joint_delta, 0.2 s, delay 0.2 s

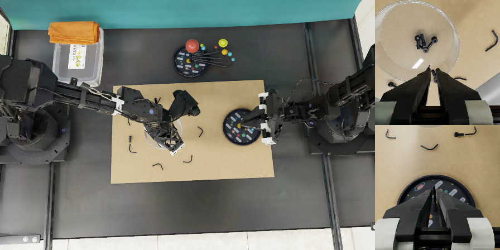R joints -2 0 79 -1 -49 1, 6 -178 53, 2 86 -51, 100 -3 -1, 1. L joints -5 16 16 0 57 -45, -36 74 63, -1 0 -100, -76 -65 1, 5. Camera -303 -6 1066, 29 0 -96, -3 -100 -1

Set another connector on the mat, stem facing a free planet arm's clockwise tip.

R500500500500500500499 L377483582503436680495
